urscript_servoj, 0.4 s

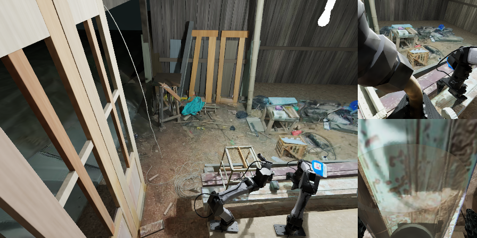R joints -24 117 95 -74 -10 61, 344 -347 75, -4 20 -98, -100 -8 2, 92. L joints -66 59 70 -21 -32 -13, 217 -34 416, 82 -55 -14, -54 -83 14, 10. Camera -672 513 1453, 80 6 -59, 7 -100 0
servoj([-0.4115, 2.0424, 1.6496, -1.2867, -0.1688, 1.0604]) # right
rq_move(7) # right
servoj([-1.1480, 1.0290, 1.2298, -0.3599, -0.5565, -0.2327]) # left
rq_move(227) # left

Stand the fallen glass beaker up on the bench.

servoj([-0.4242, 2.1009, 1.6395, -1.2409, -0.2243, 1.0266]) # right
rq_move(4) # right
rq_move(255) # left
